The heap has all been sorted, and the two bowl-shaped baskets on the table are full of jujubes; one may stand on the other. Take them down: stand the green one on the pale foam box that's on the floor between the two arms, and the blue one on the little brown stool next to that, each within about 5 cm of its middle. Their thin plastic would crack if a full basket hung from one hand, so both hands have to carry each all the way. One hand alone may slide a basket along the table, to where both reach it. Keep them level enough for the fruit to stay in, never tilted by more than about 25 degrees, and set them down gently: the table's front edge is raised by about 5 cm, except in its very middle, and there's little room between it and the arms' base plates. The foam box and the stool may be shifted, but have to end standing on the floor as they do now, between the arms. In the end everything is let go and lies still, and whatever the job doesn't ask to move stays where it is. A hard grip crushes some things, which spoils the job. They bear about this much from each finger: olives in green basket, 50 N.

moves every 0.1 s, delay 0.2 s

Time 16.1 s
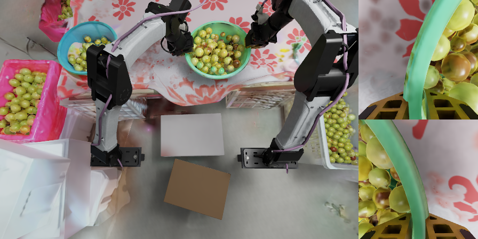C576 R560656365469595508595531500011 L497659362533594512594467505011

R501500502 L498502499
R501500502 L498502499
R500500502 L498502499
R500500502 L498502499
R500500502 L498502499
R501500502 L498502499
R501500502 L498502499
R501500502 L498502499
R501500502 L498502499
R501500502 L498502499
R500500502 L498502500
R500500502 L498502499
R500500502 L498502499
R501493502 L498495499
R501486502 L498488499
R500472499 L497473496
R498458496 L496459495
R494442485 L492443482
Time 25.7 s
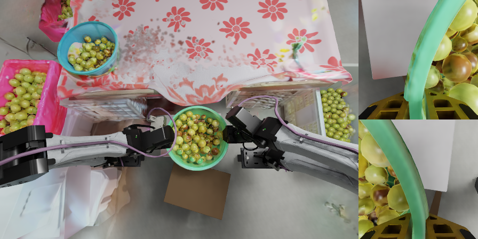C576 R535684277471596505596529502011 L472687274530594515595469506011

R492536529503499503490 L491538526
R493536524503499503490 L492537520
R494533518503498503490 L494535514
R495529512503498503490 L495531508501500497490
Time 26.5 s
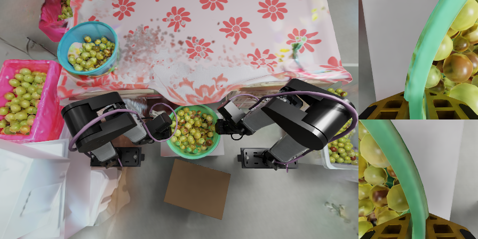C576 R532704287472596506596528502011 L469706284529595514595470506011

R500512500502499502490 L496512499
R500508500502499503490 L497508499
R500507500502499503490 L497507500
R500508500501498502490 L498508500
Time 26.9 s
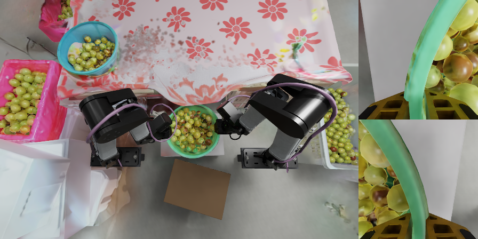C576 R532707288472596506596528502011 L469709285529595514595470506011

R500510499501498502490 L497510499
R499509499501498502490 L497509498
R499506498501498503490 L498505499
R501505496 L498504499
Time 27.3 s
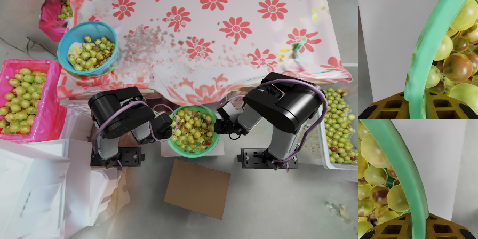C576 R532709289472596507596528502011 L469712285530595513595469507011

R501504495 L498503499
R501504494 L498503498
R501503494 L497503498
R501503494 L497503498
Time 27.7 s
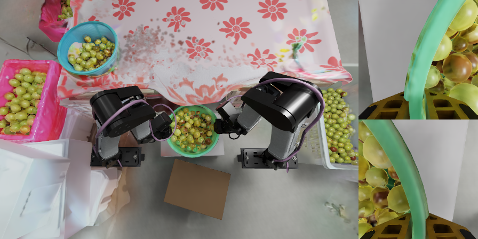C576 R532709289472596508596528503011 L469712285530595513595469508011

R501502493 L498502499
R501502493
R502502492497499500490
R502502492497499500490 L498501499
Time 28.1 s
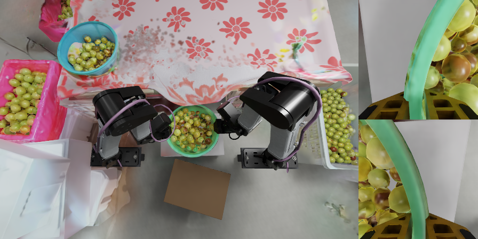C576 R532709290470595510595530503011 L469712285531594514594468509011

R502502492497499499490
R502502492497499499490
R502502492496499499490
R502502492496499499490
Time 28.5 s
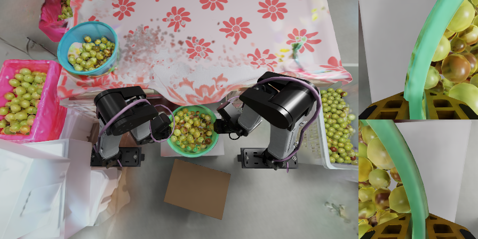C576 R532709290469595510595530504011 L469712285532594514594467509011

R502502493497499499490
R501501493497499500490
R501500497497499500490 L499500500
R500499500 L500500500
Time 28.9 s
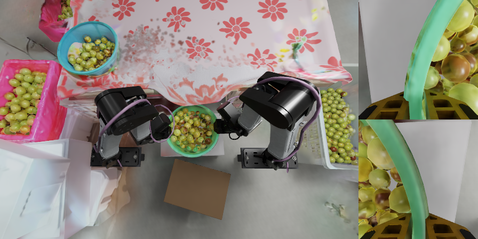C576 R532709290469595510595530504011 L469712285532594515594467509011

R499500499497499500520 L500500500501502501520
R499499499498499500520 L500500500501502501520
R499499499498500500516 L500500500500500500516
R493496503499501503500 L505498506498493497500
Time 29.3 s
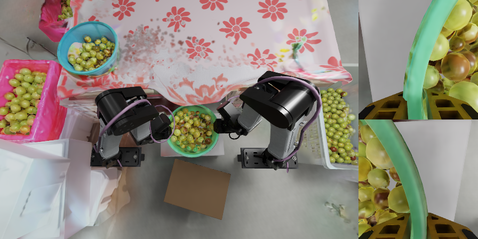C576 R534710289473596507596527505029 L467713283530594514595470499029

R492496503500501504500 L505498506497490497500
R492496503500502504500 L505498506497490497500
R491491503500502504500 L506495504497490497500
R490486502500502504500 L507491503497491497500
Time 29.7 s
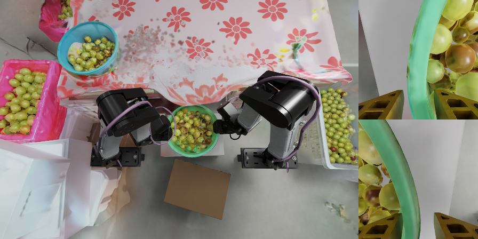C576 R534710289473596507596527505029 L467713283530594514595470497029

R491478502500501504500 L507486502498493497500
R492473502500501504500 L507482502499494497500
R496466500501501504500 L506477502499494497500
R501462497500501503500 L503475501500494497500
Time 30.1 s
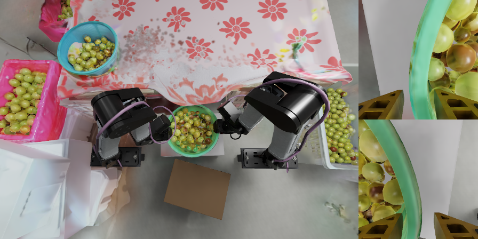C576 R533706289473596507596527504029 L467711283529595513596471501029

R507455491503496502500 L498469499499495497500
R510451487506491501500 L493465497499495498500
R513455481509485499512 L484459503499494499500
R515461479511481497512 L476457508499494500500
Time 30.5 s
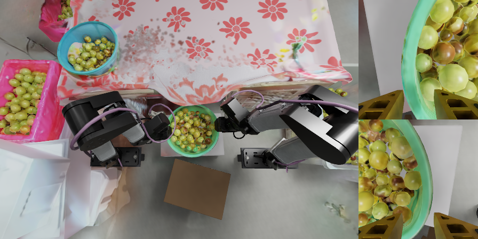C576 R534692289469594512595530508029 L467702283531594514595469501029

R515468476512478495507 L465459513498494502513
R515471477512477494500 L459463512496496505513
R511475483512478494500 L461468509495498505507
R509479488511480494500 L467469510496500504500
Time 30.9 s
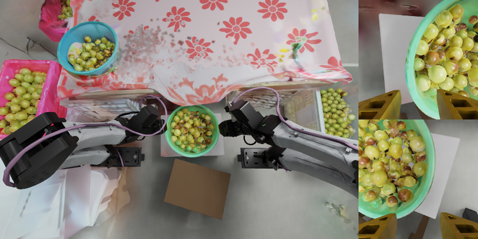C576 R537679284467592520591527531041 L459687289531593520594466508041

R505482493509483495500 L477473508497501502500
R498479501510483497500 L479472510
R491474507511482499500 L479469513499501500500
R487474510511483501500 L482469516
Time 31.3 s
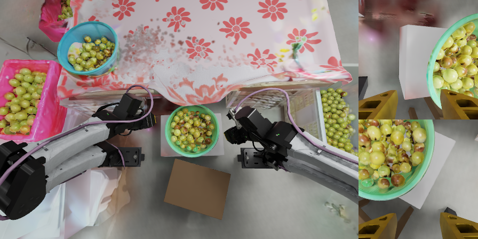C576 R542675280471593521586516548041 L448680292526595517595472511041

R483473514511481501500 L482467518503501498500
R481474516511480501500 L481467518502501498500
R480474517511482501500 L482468518503500498500
R478476520511481501500 L482466521504500498500
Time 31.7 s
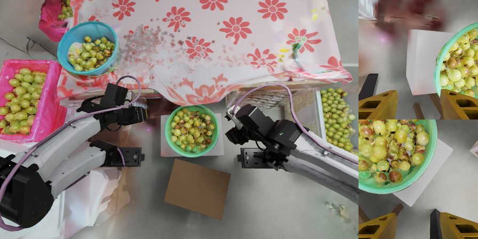C576 R539669282471593522575508566041 L439671298524596516595474514041

R477476522511481500500 L480466521504500498500
R477476523510482501500 L481469521504499498500
R474475527511482502500 L479469522504499498500
R473476529511481501500 L478469522503500498500
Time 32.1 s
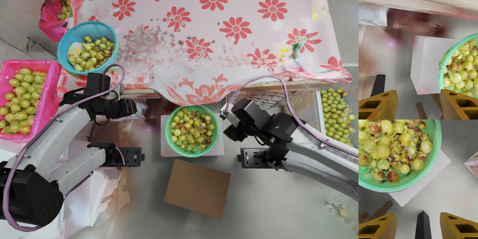C576 R537666286473594521564501577041 L432664303523596518595474516041

R473478528510482502500 L479470522504499498500
R470477531510481502500 L479469523505499499500
R468477533511480502500 L477469523505499499500
R469478531510481502500 L478471522504499499500
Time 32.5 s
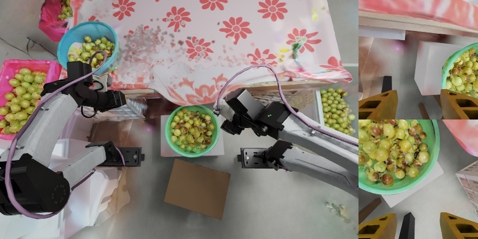C576 R533664292475595520550495586041 L424657308523596518595474517041

R469478532511481502500 L476470525505498499500
R469478533511480501500 L475470524505498499500
R471480531510482501500 L477472523505498499500
R471480531510481501500 L474473525505498499500
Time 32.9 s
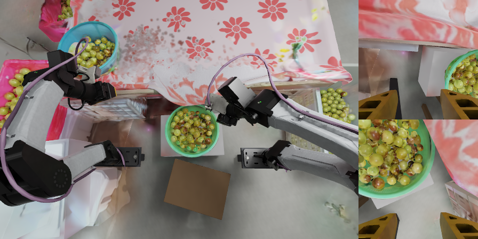C576 R525660301476595520531488594041 L414650315522596519595475519041

R473481530509481500500 L472475526505497499500
R474482528509482500500 L474478525505497499500
R474483528509482500500 L472480527506497499500
R475483528509481499500 L471481528506497499500
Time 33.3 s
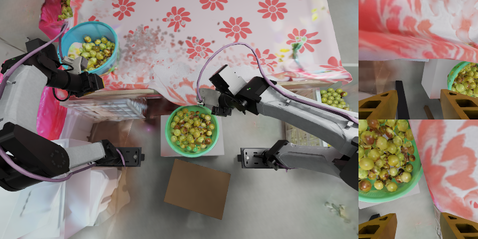C576 R520658308477595521516482597041 L406645320521596520595475521041

R476484526508482499500 L471483528506496499500
R475483527508482499500 L469484530506496499500
R475484527508481499500 L468486530506496499500
R477485525508482499500 L470486529506496500500
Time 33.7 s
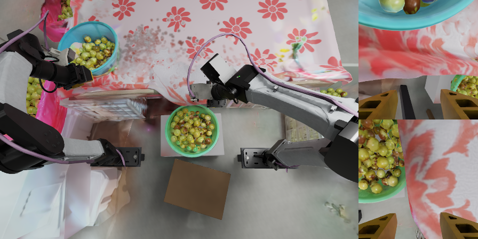C576 R514656315478595522497477597041 L396643327520596521594475523041

R477485526508482499500 L469488530507496500500
R477485526508481499500 L468489531507496500500
R477485525507483499500 L469490529507495499500
R477486525508482499500 L467492530506495499500
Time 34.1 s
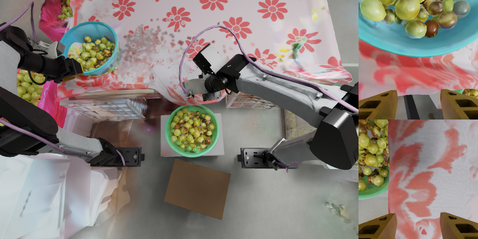C576 R509654322479595523479472594041 L386642334520595523594475524041

R477486525508481498500 L467493531506495499500
R478486523507482499500 L470492530506495500500
R477486525507482499500 L469494530507495500500
R477487525507481498500 L467495530506495499500
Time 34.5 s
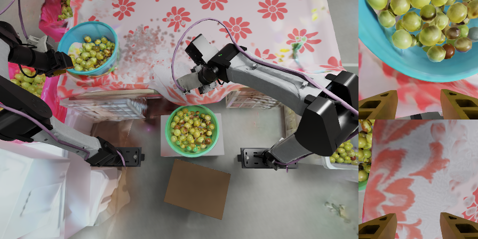C576 R503652329479595525460469586041 L375644342519595525593475527041

R479488523507482498500 L468494529506495499500
R478488524507481498500 L467497530506494499500
R478488524508480498500 L468498529506494499500
R479488523507483499500 L472496527506495499500
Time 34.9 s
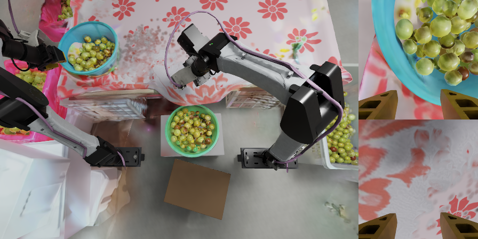C576 R498650335480594526446467577041 L365645349518595527592474529041

R478488525508481498500 L474497525506495499500
R477488525507479497500 L478496520505496499500
R480489521506483498500 L484494516505496499500
R482490519506484498500 L491493512505497499500
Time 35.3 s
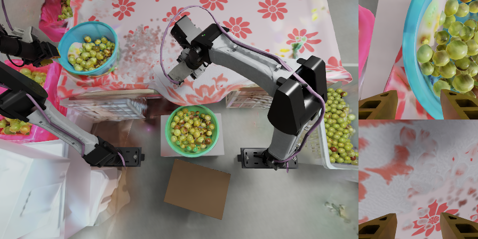C576 R493648342479594528431466564041 L357647355517594529591474531041

R486491515505485498500 L496492508504497498500
R484491516505486499500 L497491508504497499500
R485492515505488500500 L497491509505497499500
R488493511503491501500 L497492508505497499500
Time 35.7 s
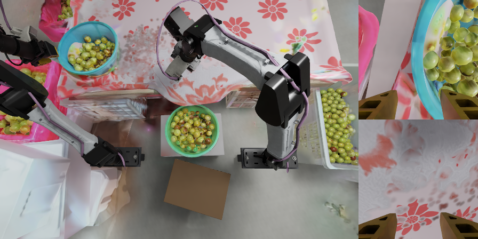C576 R489647347479593529421467551041 L355648356517594529591474531041

R489493509503492501500 L497492508505497499500
R489492510503493501500 L496493508504497499500
R488493510503493502500 L496494507503497500500
R487493511503493502500 L497496505502498500500
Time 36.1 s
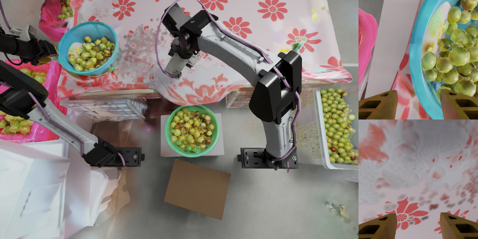C576 R487647350479593529416468543041 L356647357518593531591472531041

R488494510503494502500
R490494508502495502500
R492494505502497503500
R493494503501498503500
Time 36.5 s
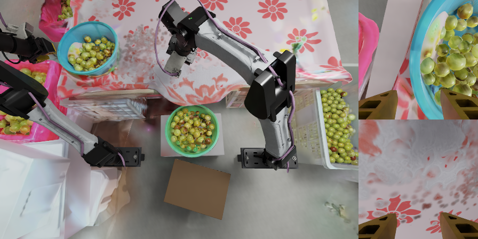C576 R485646352479593529413468537041 L355645358517593533590472532041

R493495503501499504500
R493495503501500504500
R492494504501500504500
R492494504501500504500
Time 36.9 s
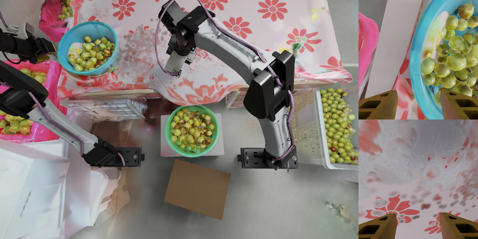C576 R485646352479593529412469537041 L355646358517593533590471532041

R493495503501500504500
R495499501
R497500500
R498501500
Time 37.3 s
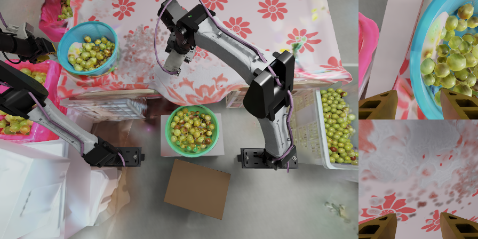C576 R484645353476592530413466536041 L355646358517593533590472532041

hold
hold
hold
hold
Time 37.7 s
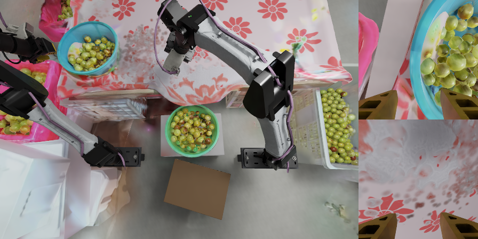C576 R483644353475592530413465536041 L355646358517593533590472532041

R501502499 L499504502
R501502499 L498508505
R501502499 L499514508
R501502499 L502519509
L504521510
L505524508
L507525509
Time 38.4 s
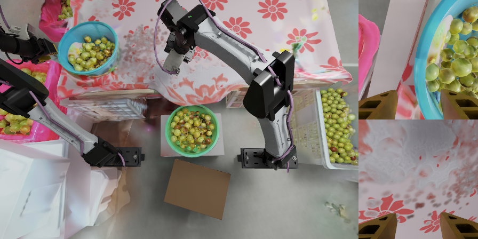C576 R483645353475592530413465536041 L354650361517593534590472533041

L507525508
L505518506499499500493
L504512503499499500493
L503507501499499500486
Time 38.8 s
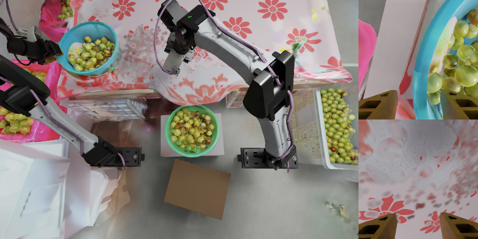C576 R483645353475592530413465536041 L355655363517592534590471532037

L503507499498500500486
L504507498498500500489
L504507497
L504507497
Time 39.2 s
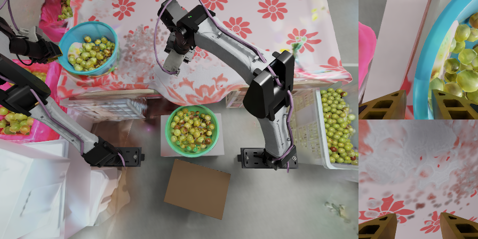C576 R483645353475592530413465536041 L355656364516592535590471533021

L501502498
hold
L499497500
L499497500500500501493
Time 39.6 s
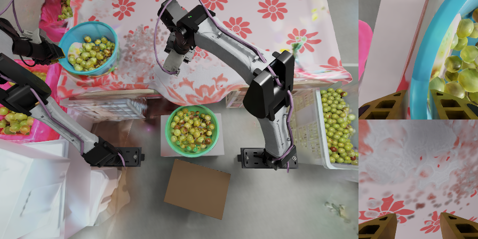C576 R483645353475592530413465536041 L356658363517593533590471533021

L499497500500500501493
L498497499500500501489
L498497500500500500491
L497497499500500501493
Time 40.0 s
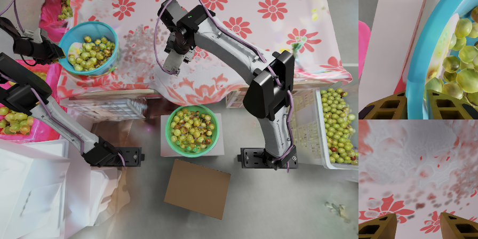C576 R483645353475592530413465536041 L357658364518593533590471532010

L497497499501501501494
L497498499500501502495
L497498499500502502495
L502496500500503502493
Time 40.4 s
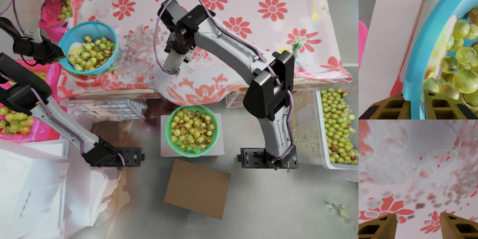C576 R483645353475592530413465536041 L357658364519592533589469534008

L507494502500505502493
L517495504500508502493
L527495507500512502493
L540496509500515502493
L553496512500520502493
L553498510500519501493
L558501509499520500493
L557503506498518499493
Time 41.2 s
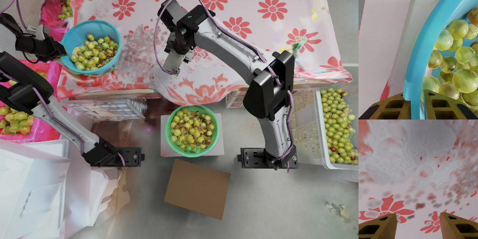C576 R483645353475592530413465536041 L365656367520592533593471524008

L549503503498515499493
L552504503497515498493
L557506503496516497493
L554507502496514496493
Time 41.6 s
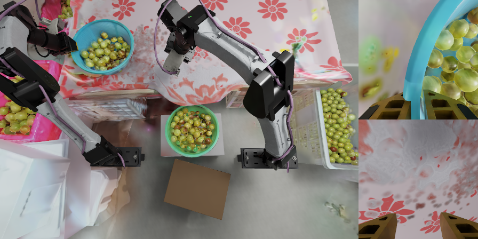C576 R483645353475592530413465536041 L375655371521592532596474510008

L559507502496515496493
L561508502496516496493
L555508500495514496493
L557509500495515496493
